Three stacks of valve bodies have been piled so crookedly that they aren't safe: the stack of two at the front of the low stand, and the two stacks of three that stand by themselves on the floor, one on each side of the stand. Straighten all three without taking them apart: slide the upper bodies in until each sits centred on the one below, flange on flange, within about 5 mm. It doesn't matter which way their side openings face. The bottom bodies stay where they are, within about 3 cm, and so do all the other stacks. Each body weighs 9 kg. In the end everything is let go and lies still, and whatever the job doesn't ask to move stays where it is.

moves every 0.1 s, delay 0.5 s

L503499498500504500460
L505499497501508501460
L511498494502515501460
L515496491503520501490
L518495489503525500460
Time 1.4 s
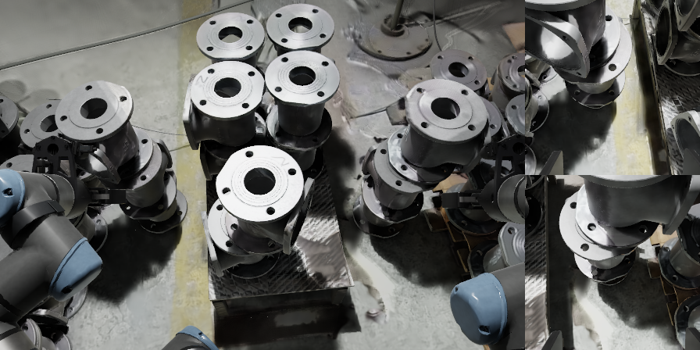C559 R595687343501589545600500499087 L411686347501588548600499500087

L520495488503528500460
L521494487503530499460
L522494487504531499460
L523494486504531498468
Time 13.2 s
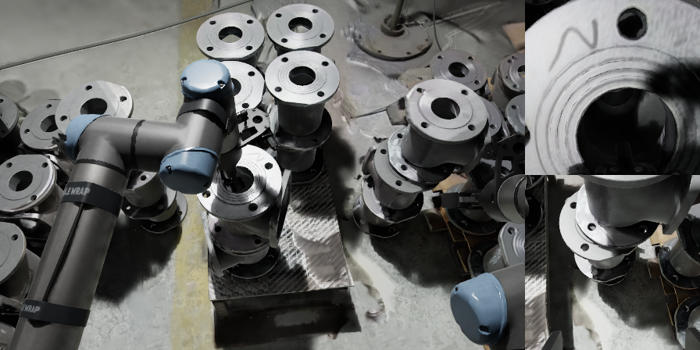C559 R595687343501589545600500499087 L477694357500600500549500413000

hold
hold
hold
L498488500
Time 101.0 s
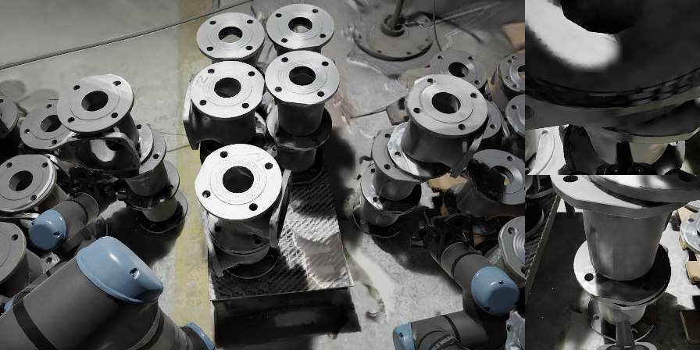C559 R593750359490567574599500513000 L391748393512565575599500484000

R505500512500501500500 L500499501
R505500512
R507499516500502500500 L500499502
R508498518 L500499502
R509498520501502500500 L500499503
R508498519 L500500503
R508498520501502500500 L500500502
R508498521 L500500502
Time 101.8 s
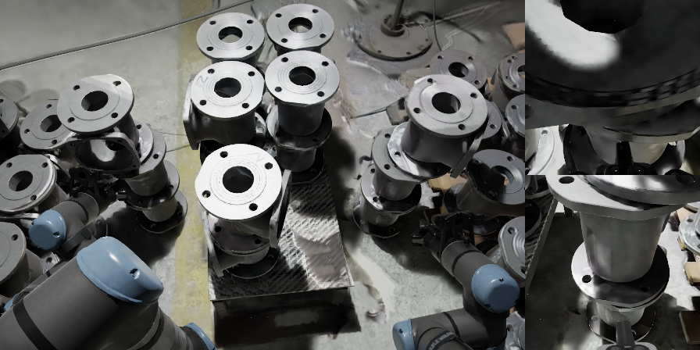C559 R594750360491567574599500512000 L391749393512565575599500485000

R509498522501502500500 L500499502
R509498522
R510498522501502500500 L500498502
R510498523501502500500 L500498502
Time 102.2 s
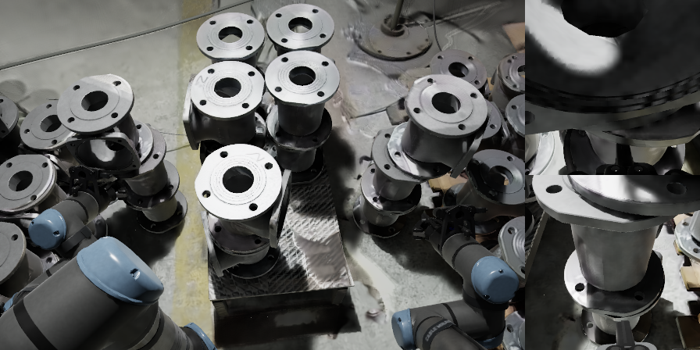C559 R596750365492566574599500511000 L391748394512565575599500485000

R510498523501503500500 L500497502
R510498523 L500497502
R509498523 L500496502
R510498523501502500500 L500496502
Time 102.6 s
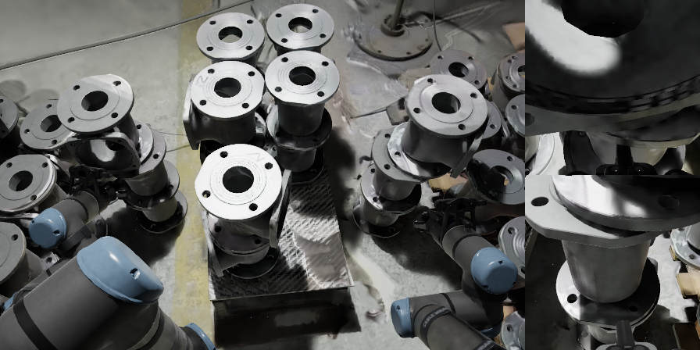C559 R598749370493566575600500509000 L391748394512565575599500485000

R509498523 L500496502
R508499522501502500500 L500495502
R506499521 L500495503
R504499520 L501495503
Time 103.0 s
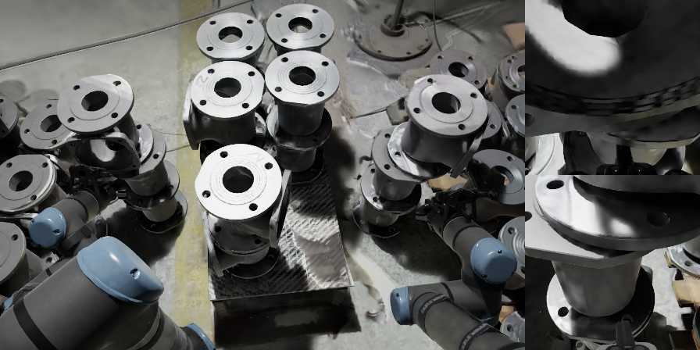C559 R600749375494566575600500507000 L391748394512565575599499485000

R503499519 L501494503
R502499516501501500500 L501494503
R500499515 L501494503
R499500513 L501493504
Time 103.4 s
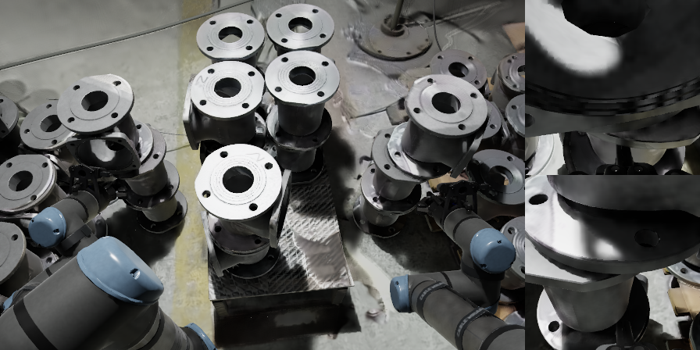C559 R602749381496565576600500506000 L391748394512565575599499485000

R498500511 L501493504
R497500509 L501493504
R497500508 L501492505
R498499507 L501492505
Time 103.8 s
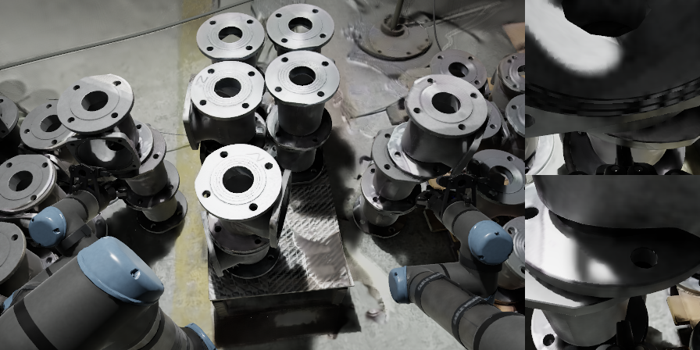C559 R602749385496565576600500505000 L391748394512566574599499485000

R498498505 L500491505
R499497504 L500491506
R499497504 L500491506
R499497504 L500490506
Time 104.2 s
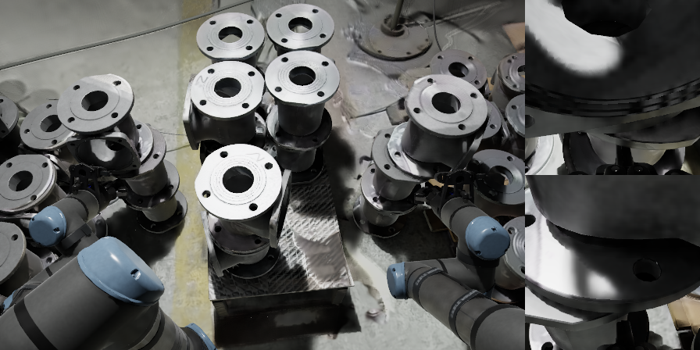C559 R602749387496564576600500505000 L391748394512566574599499485000

R499496504 L500490506503500501500
R499495504 L500490506503500501500
R499494504 L500490506503500501500
R499494504 L500490507503500501500
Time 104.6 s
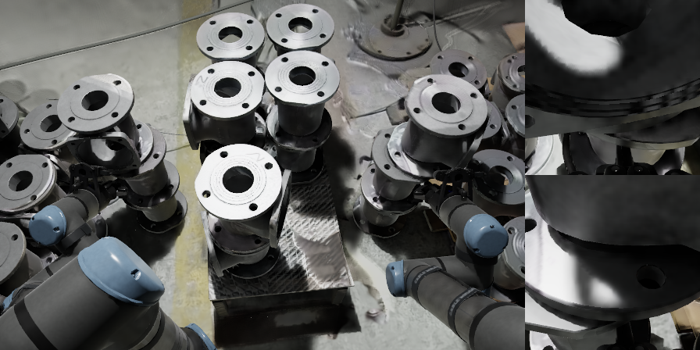C559 R601749388497565576600500504000 L391748394512566574599498485000

R498493504 L500490507503501501500
R498493505 L500490506
R498493505 L500490506
R498492505 L499490505
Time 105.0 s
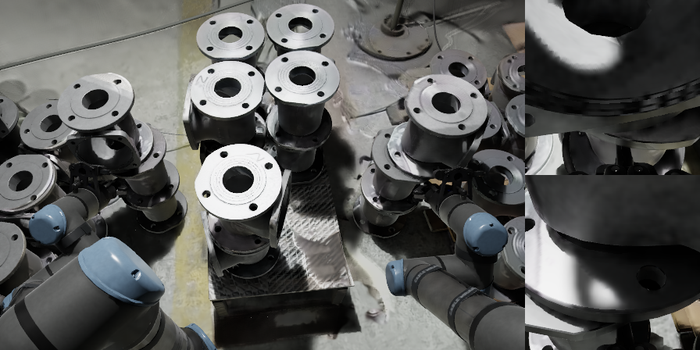C559 R601749388497565576600500504000 L391748395512566574599498485000

R498492506 L499490505
R498491506 L499491505
R498491506 L499491505
R498490506 L498491505
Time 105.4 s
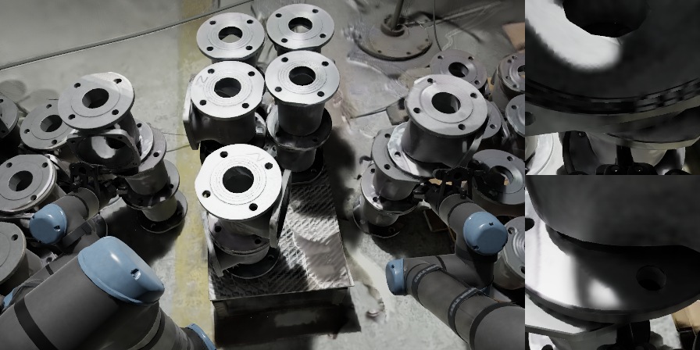C559 R602749388497565576600500504000 L391748395512566574599498486000

R498490506 L498491505
R498489507 L498491505
R498489507 L498491504
R498489507 L498491504
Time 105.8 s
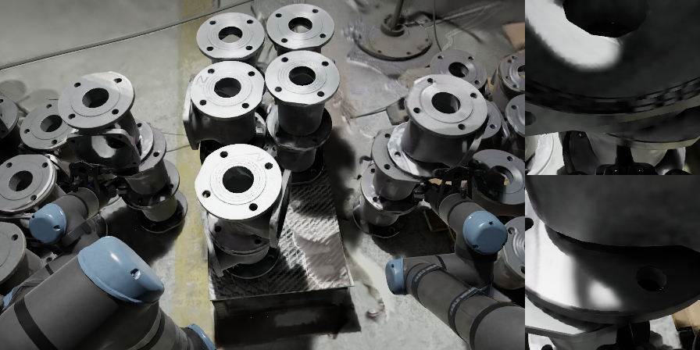C559 R602749389497566575600500504000 L391748395512566574599498485000

R498488508 L497491504
R498488508 L497491505
R497488508 L497491505
R498488508 L497491505
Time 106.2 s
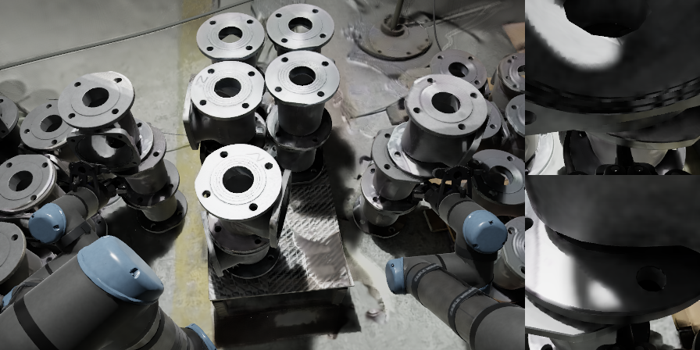C559 R602749389497566575600500504000 L391748396512566574599498485000

R498488507 L497491505
R499488507 L497492505
R499488507503500500500 L497492505
R499489507503500500500 L497492505
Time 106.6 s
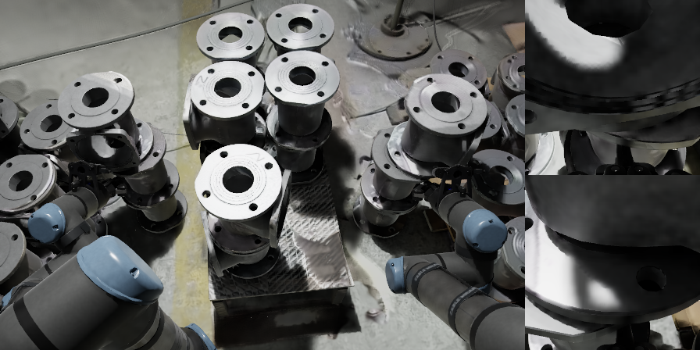C559 R602749389497566575600500504000 L391748396512566574599498485000

R500489506503500500500 L497491505
R500489506503500500500 L497491505
R500489506503500500500 L497491504
R500489506503500500500 L498491504
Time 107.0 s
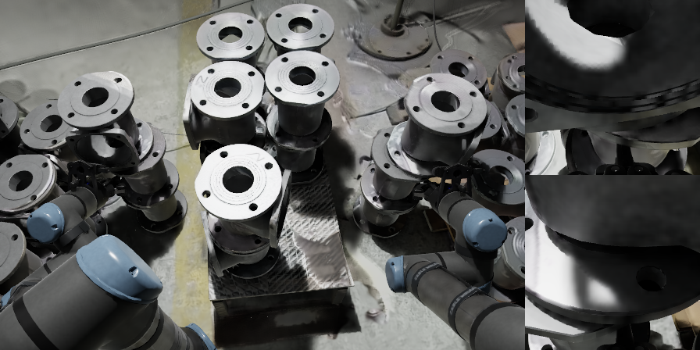C559 R601749389497566575600500504000 L390748396512566574599498485000

R500489506503500500500 L498491504
R500489506503500500500 L499492504
R500489506503500501500 L499491504
R499489506503500501500 L499491504
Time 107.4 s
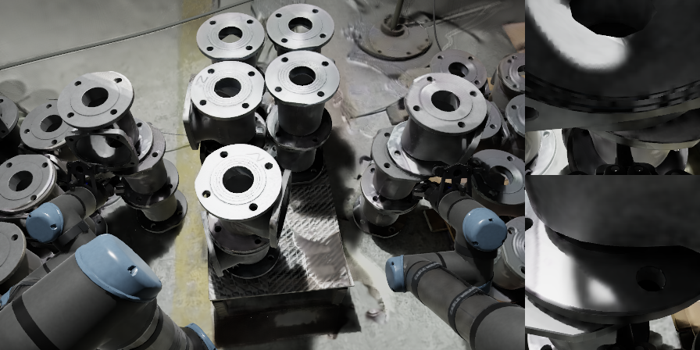C559 R602749389497566575600500504000 L390748396512566574599498485000

R499489506503500501500 L499491504
R499489506503500500500 L499491504
R499489506503500500500 L499491504
R499489506503500500500 L499491504
R499490506503500500500 L499491504
R499490505503500500500 L500491504
R498490505503499500500 L500491504
R498490505503499501500 L500491504
R498489506503499501500 L499491505
R498489506503499501500 L499491505
R498489506503500500500 L499491505
R498489507503500500500 L499491505
R498489507503500500500 L499491505
R498489507503500500500 L499491505
R498489507503500500500 L498491505
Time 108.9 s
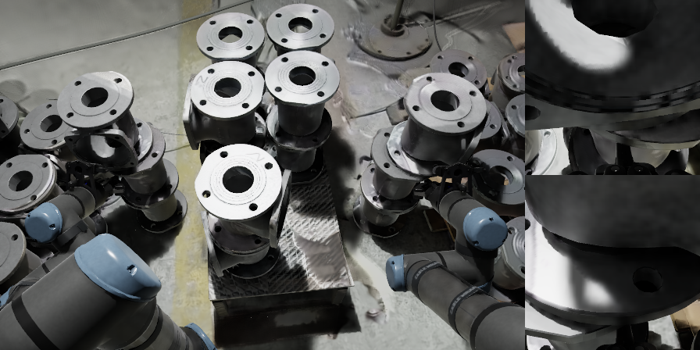C559 R602748390497567575600500504000 L389748396512566574599498485000

R498489506503500501500 L498491505
R498489506503500501500 L498491505
R498489506503500501500 L498491505
R497488507503499501500 L498491505
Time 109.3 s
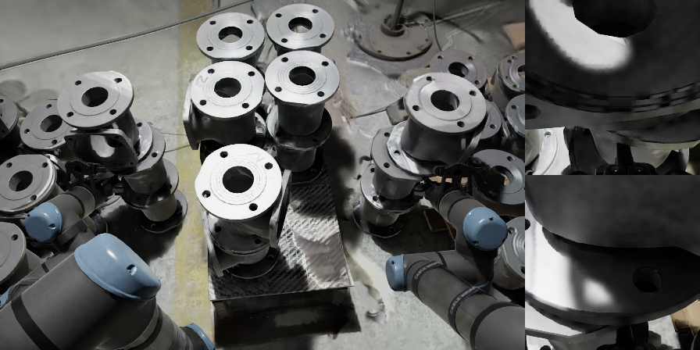C559 R602748390497567575600500504000 L389748396512566574599498485000

R497488507503499500500 L498491505
R498488507503499500500 L498491505
R498488507503499500500 L497491505
R499489506503500500500 L497491505
R499489506503500500500 L497492505
R499489506503500501500 L498492505
R500489506503500501500 L498493504
R500489506503500501500 L498493504
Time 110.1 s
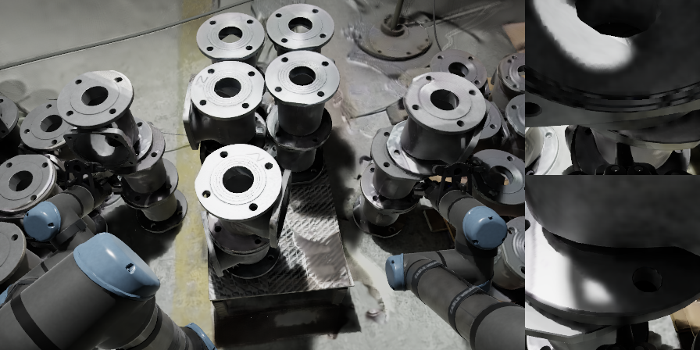C559 R602748390497567575600500504000 L388747397512566574599498485000

R500489506503500501500 L498493504
R500489507503500500500 L498493504
R500489507503500500500 L498493505
R501489507503499500500 L498493505
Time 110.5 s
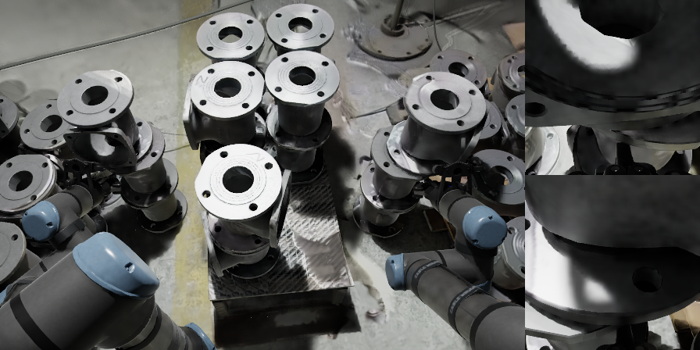C559 R602748390498567575600500504000 L387747397512566575599499485000

R501489507503499500500 L498493505
R501489507503499500500 L498493504
R501489506503500500500 L498493504
R501490506503500500500 L498493504
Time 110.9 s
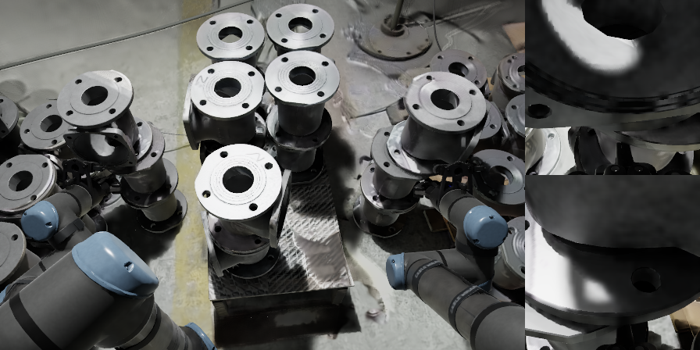C559 R602748390497567574600500504000 L387747397512565575599499485000

R501490506503500500500 L497493504
R502490506503500500500 L497493505
R502490507503500500500 L497493505
R502490507503500500500 L498493505
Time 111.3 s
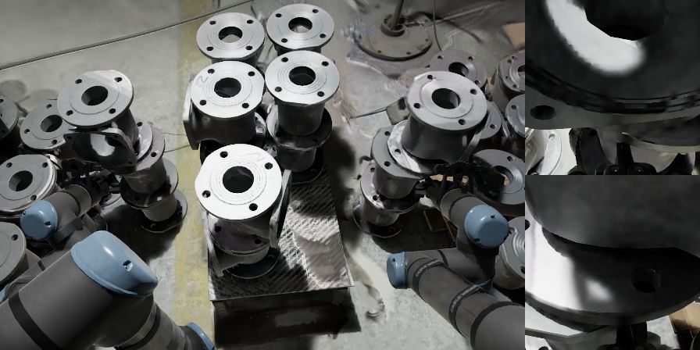C559 R603748390497567574600500504000 L386747397512565575599499485000

R501490507503500501500 L498493504
R501490507503500501500 L498493504
R501490507503499501500 L498493504
R501490507503499500500 L498493504
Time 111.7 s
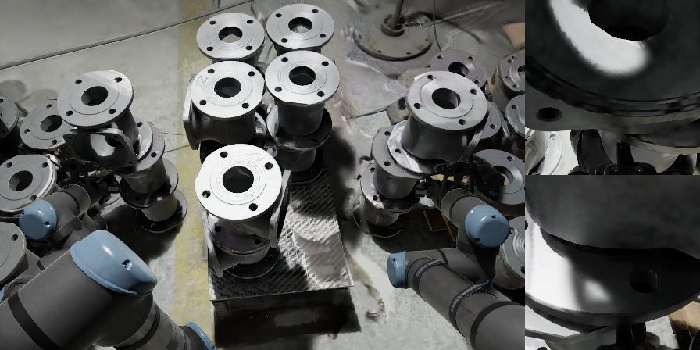C559 R603748391497567575600500504000 L386747398512565575599499485000

R501490506503499500500 L498493505
R501490506503500500500 L498493505
R500490506503500500500 L498493505
R500490506503500500500 L499493504
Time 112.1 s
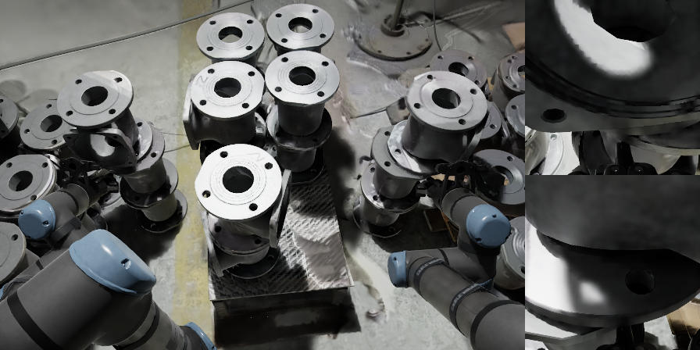C559 R604748391497567575600500504000 L385747398512565575599499485000

R500490506503500500500 L499493504
R499490506503500500500 L500493503
R499490506503500500500 L500493503
R499490506503500500500 L500493503
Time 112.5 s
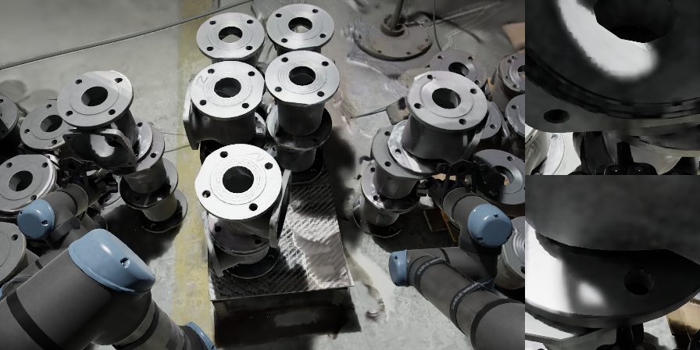C559 R604748391497566575600500504000 L384747398512565575599499485000

R499490506503500500500 L500493504
R499491506503500501500 L501493504
R499491506503500501500 L501493504
R499490506503500501500 L501493504
R498490505503499500500 L501493504
R498490505503499500500 L501493504
R498490505503499500500 L501493503
R498490506503499500500 L501493503
R499491505503500500500 L501494503
R499493504503500500500 L501495502
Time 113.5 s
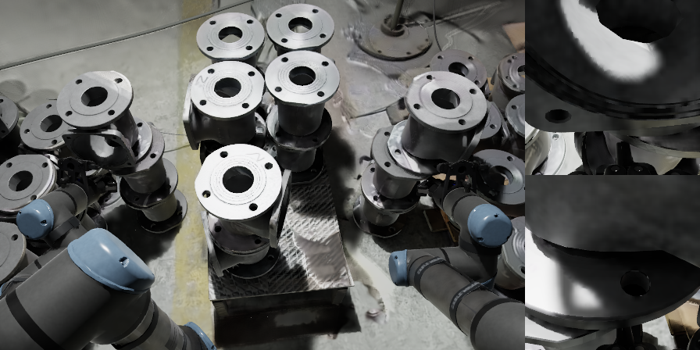C559 R604748391497566575600500503000 L384747398512566575599499485000

R499494503503500501500 L500496501
R499495503503500501500 L500497501
R499496502 L500498500
R500500500500500500500 L500500500500500500500
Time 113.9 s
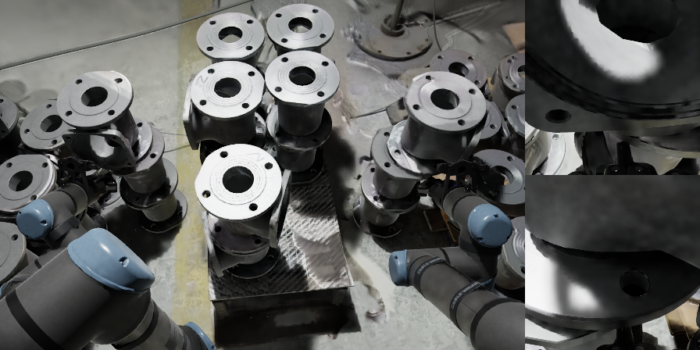C559 R604748391497566575600500504000 L384747398512566575599499485000

L500500500
R500499500 L501496502
R499493504 L501496502
R498487507 L501496502
R497488507 L501495502
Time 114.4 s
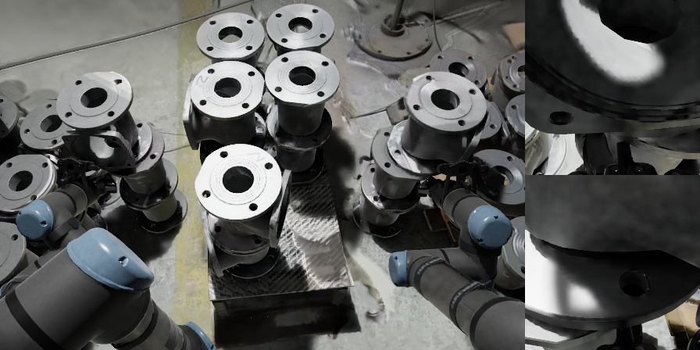C559 R605748391497566575600500503000 L384747398512565575599499485000

R497488507 L501495502
R497488507 L501495502
R497488507 L501496502
R497488507503499501500 L501496502
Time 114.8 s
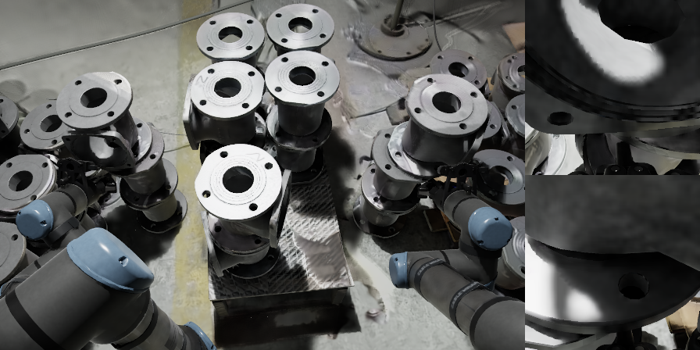C559 R605749390498566575600500503000 L384747398512566574599499486000

R498488506503500501500 L501496502
R498489506503500501500 L501496502
R498489506503500501500 L501496502
R498489506503499501500 L501496502
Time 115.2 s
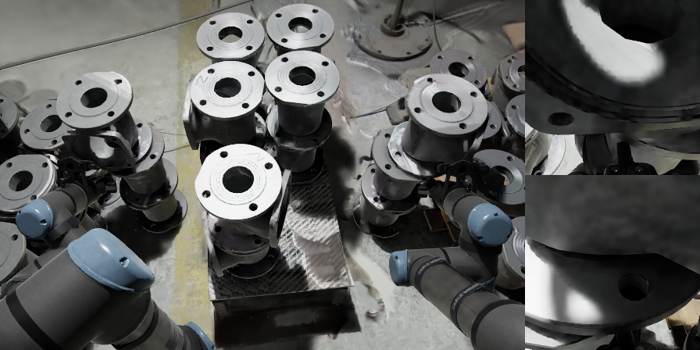C559 R605749390498568573600499503000 L384747398512566574599498486000

R498489505503499501500 L500496501501500502500
R498489505503499501500 L500496501
R499489504503499500500 L500496501
R499489504504500500500 L500496500
R499490504504500500500 L500497499
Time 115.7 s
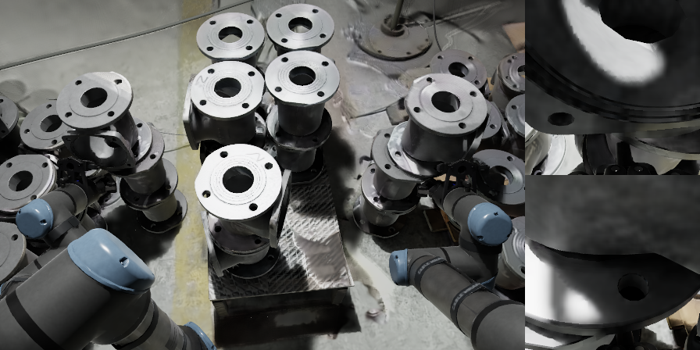C559 R605749390498568573600500503000 L384747398512566574599498486000

R499490503504500500500 L500497499
R499490503504500500500 L499498499
R499491502503499501500 L498498498
R500492501 L498499497
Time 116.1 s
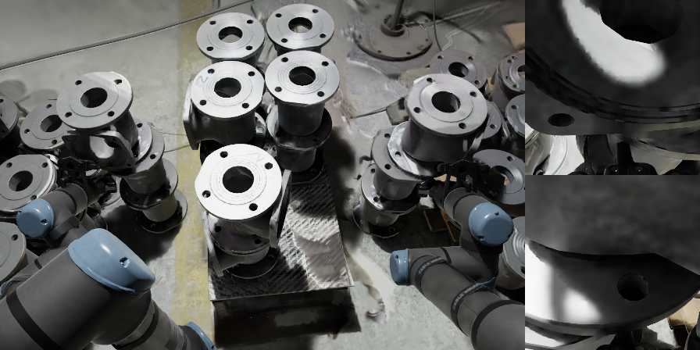C559 R605749390498568573600500503000 L383747398511566574599499486000

R501492495 L496499492
R502492490 L495500487
R495494478502502500500 L498501475501499501500
R488496467502504500500 L503502465500497500500
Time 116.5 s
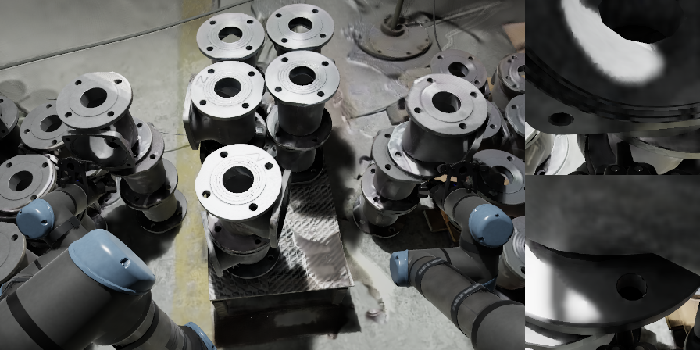C559 R605749390498568574600500503000 L383747398511566574599500486000

R468500462501509500500 L521503459500492500500
R450503461501513500500 L538504456500488500500
R434503464501516500500 L554505456500484500500
R423503466501518500500 L566506457500482500500
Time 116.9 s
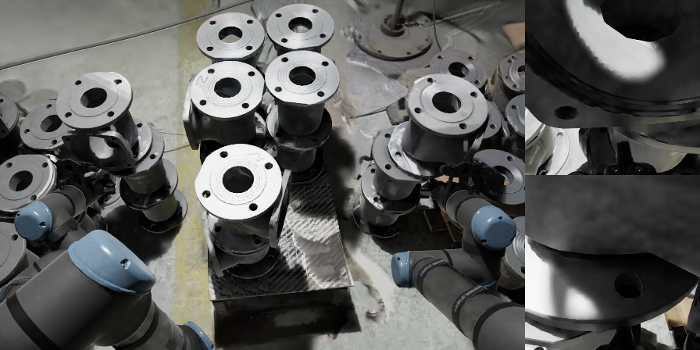C559 R605747389497566575600501504000 L382747396510566575599500486000

R422503469502518500500 L569506460500482500500
R423502471502518500500 L568506462500482500500
R434501476502515500500 L558504468500484500500
R444500480502512500500 L549503473500487500500
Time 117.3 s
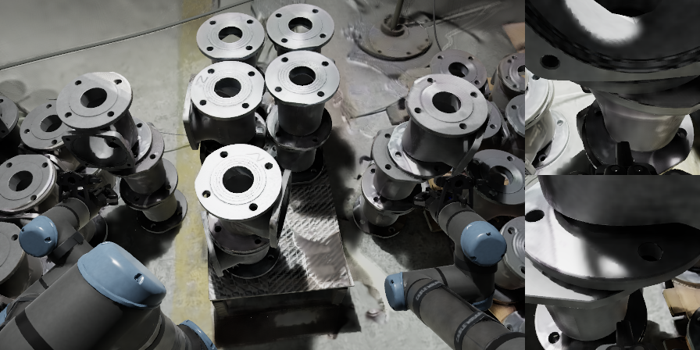C559 R599747381502566575600500497000 L387747387506566575600500491000

R462499487502508500500 L533502481500491500500
R476499492501505500500 L521501488500494500500
R487500496 L511501493500497500500
R494500498 L505501496
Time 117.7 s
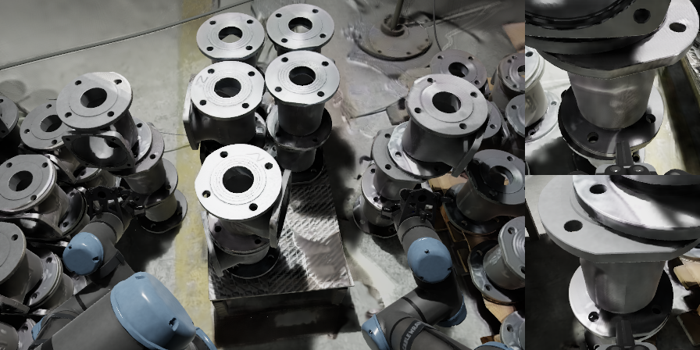C559 R580748372513566574598501482000 L403749378495566575600500506000

R497500499 L502500498
hold
hold
hold
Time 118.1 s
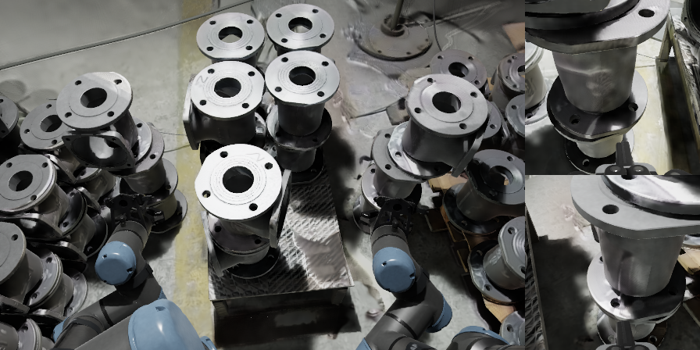C559 R570748368519565573597501474000 L413750374488566574599500515000

hold
hold
R508499504501499500500 L502500507500499500500
R515498507502498499500 L505499514500497500500
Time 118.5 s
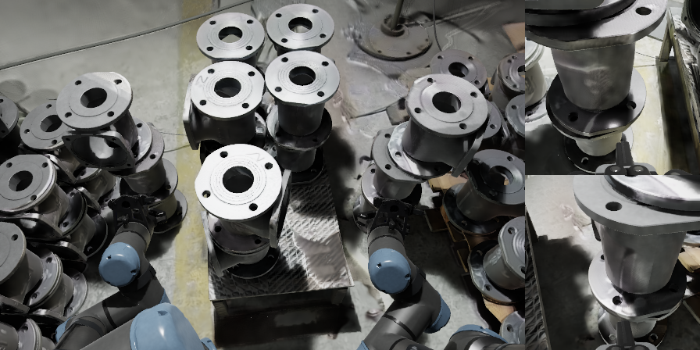C559 R569748368520565573596501473000 L413750373488566574599500516000

R527497513503497499500 L509498527501495500500
R537497517505496498500 L513497537502492500500
R549496522506495498500 L517496549502490500500
R557495526507494498500 L520495557503488500500
R557495530507494498500 L518495560503489501500
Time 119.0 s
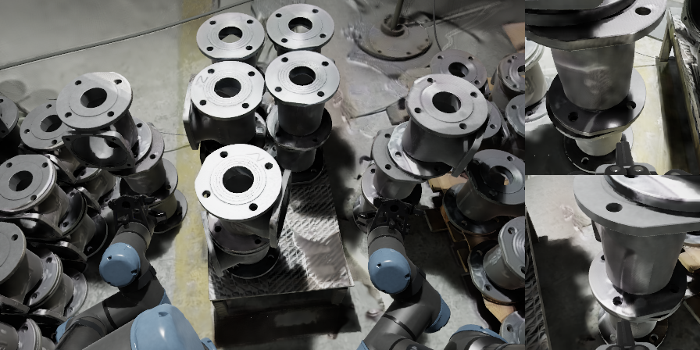C559 R569748368519565574596501473000 L414750373488566574599500516000

R555494533507495498500 L515495560503489501500
R543495534505496498500 L507496551502492501500
R533496533504497498500 L500497543501494500500
R522498528502498499500 L495498532501496500500
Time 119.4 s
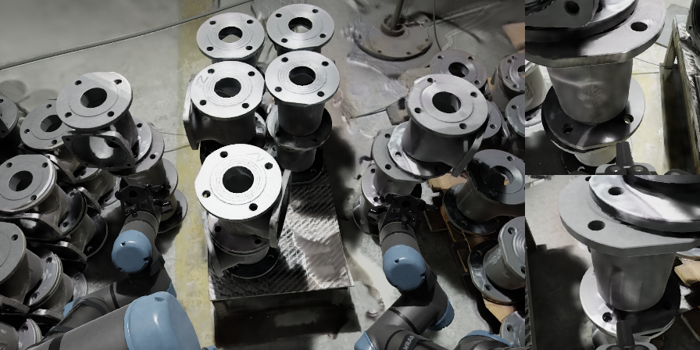C559 R577747372518562576597502476000 L416749381484566574598500522000

R514499523 L492500523
R508499515 L493500515
R500500500 L500500500
R500500500500500500500 L500500500
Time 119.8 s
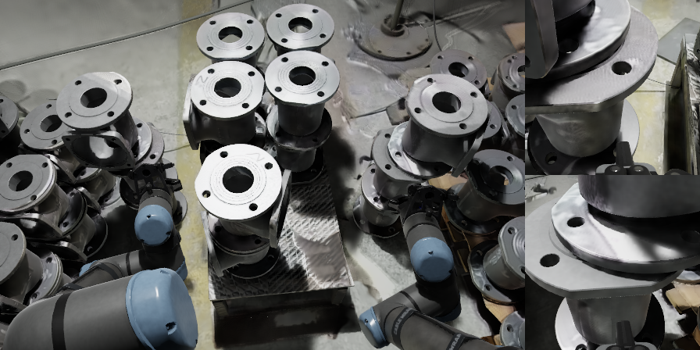C559 R589746380515558580598502481000 L419748395477564573595500530000

R499498498
R498498493
R497498488
R498499489
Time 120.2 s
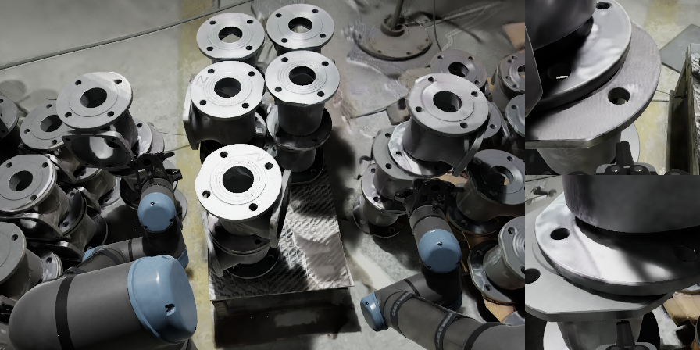C559 R593746385514558580598501482000 L418747401475563573595500532000

R499500491
R499501494
R500501497
R500501498
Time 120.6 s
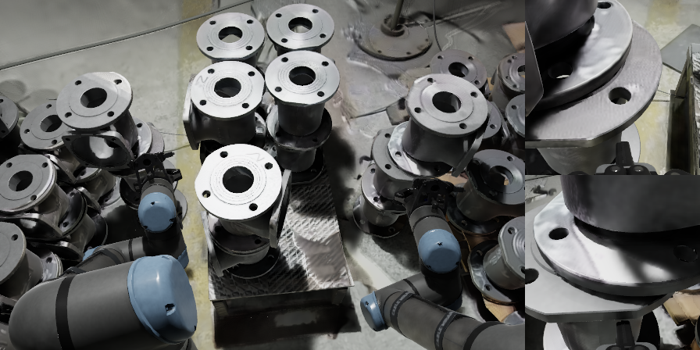C559 R592746384514557581598501482000 L418747401475563573595500533000

hold
hold
hold
hold
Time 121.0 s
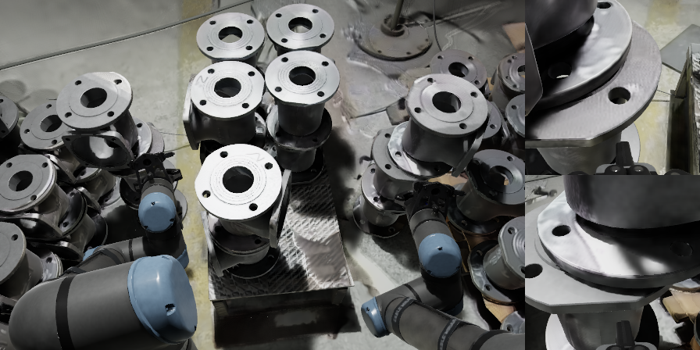C559 R592746382514557581598501482000 L418747401475563573595500533000

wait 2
R501501503499500500500 L498501502
R503502505498501500500 L496503503499500499500
R504503508 L495503504
R504504510 L495504504
R505504511 L495504504
R505504511 L496503503
R504503510 L496502503
R503502509 L497501502
